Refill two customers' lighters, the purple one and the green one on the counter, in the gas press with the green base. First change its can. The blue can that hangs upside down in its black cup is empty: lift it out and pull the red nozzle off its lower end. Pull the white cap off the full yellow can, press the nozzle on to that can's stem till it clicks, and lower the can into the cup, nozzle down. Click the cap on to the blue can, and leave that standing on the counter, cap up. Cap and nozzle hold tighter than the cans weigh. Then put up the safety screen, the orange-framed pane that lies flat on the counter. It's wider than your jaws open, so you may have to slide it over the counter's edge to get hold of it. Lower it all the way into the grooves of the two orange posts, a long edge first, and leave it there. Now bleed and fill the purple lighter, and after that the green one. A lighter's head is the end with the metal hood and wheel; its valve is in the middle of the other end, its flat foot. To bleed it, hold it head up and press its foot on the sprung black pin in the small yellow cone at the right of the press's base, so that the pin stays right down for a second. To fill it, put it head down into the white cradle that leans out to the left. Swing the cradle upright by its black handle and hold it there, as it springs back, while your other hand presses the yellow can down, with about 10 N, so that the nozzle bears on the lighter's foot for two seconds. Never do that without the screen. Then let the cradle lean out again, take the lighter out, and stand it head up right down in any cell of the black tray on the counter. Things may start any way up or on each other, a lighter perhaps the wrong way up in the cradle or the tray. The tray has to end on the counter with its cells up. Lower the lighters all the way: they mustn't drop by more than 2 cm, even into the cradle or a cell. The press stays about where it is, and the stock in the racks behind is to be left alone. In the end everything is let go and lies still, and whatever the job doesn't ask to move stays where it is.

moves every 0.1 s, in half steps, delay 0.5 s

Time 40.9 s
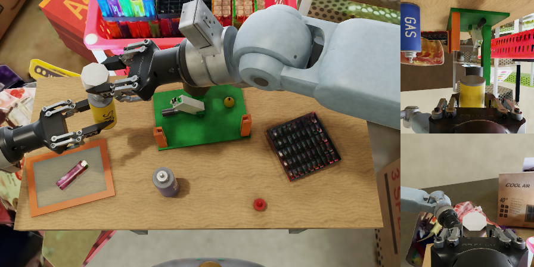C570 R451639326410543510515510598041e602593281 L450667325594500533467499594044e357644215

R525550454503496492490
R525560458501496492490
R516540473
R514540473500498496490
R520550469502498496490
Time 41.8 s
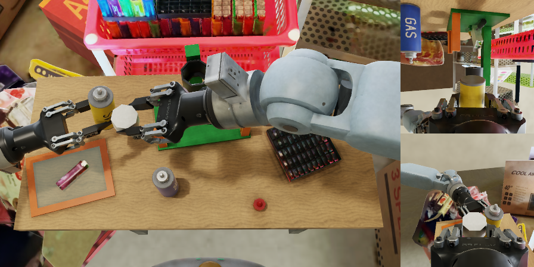C570 R462651311414550509513505599041e610595273 L450668325594500533467499594044e357644215

R523558460500496494490
R514538471
R511534481500498498490
R507534488
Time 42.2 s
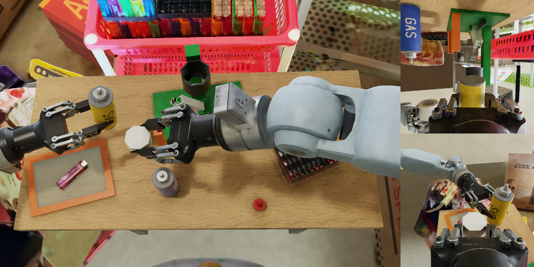C570 R465659306415553509512503599041e612597271 L450668325594500533467499594044e357644215

R507534488500500498490
R505528490
R505522490
R503518492500500498490
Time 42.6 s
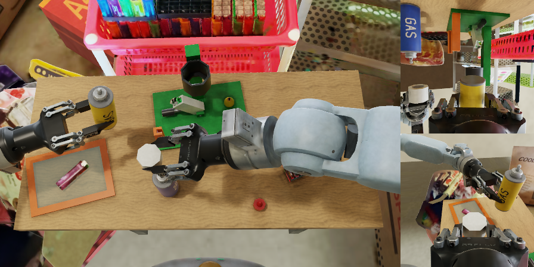C570 R469668301417555508510502599041e614599269 L450668325594500533467499594044e357644215

R504516494
R502514494e502514500
R502514494e502516500
R502510496
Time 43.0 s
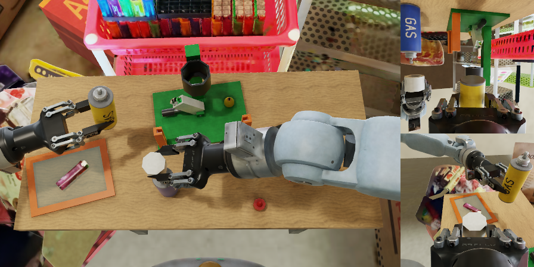C570 R470674299417556508510501599041e614601269 L450668325594500533467499594044e357644215

R502510496
R502506498
R502504498
hold
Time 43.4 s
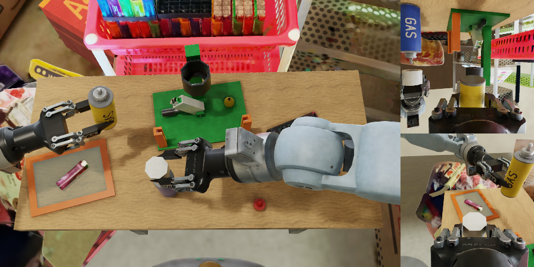C570 R471676298418557508510501599041e614603269 L450668325594500533467499594044e357644215

hold
hold
R500506498
R500510498
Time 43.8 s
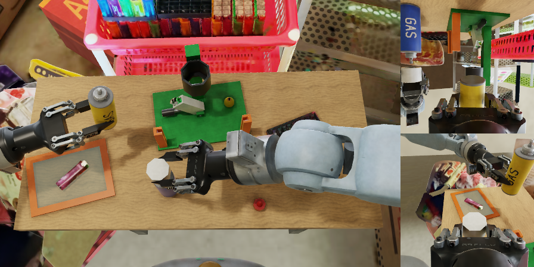C570 R471677298418557508510501599041e615604269 L450668325594500533467499594044e357644215

R500516500
R500520502
R500522502
R500522502
R500520502
R500516502
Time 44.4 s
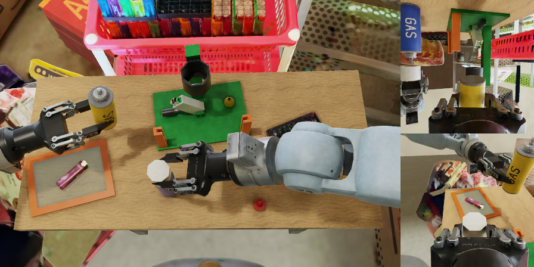C570 R471679297418556507510501600041e615605269 L450668325594500533467499594044e357644215

R500514502
R500512502
R502512502
R504514502
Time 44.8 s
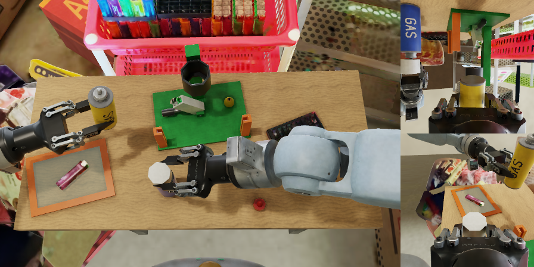C570 R471683297418556507510501599041e614606270 L450668325594500533467499594044e357644215

R504516500
R502510500
R502508500
R502508500
